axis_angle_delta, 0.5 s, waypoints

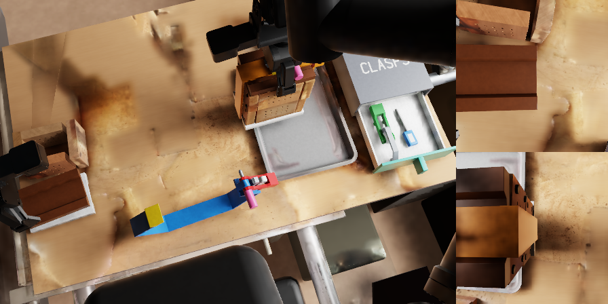R 486 -238 171, -4 0 -100, 100 2 -4, 86. L 396 281 97, 2 -21 -98, -99 -11 0, 94. Camera 118 -40 932, 30 -8 -95, -27 -96 0

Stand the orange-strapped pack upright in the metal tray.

right position: 3.3 -5.5 0.2; rotation: -0.03 -0.70 -0.71 2.8; gripper: 4.5
left position: 0.0 0.0 0.0; gripper: 9.4
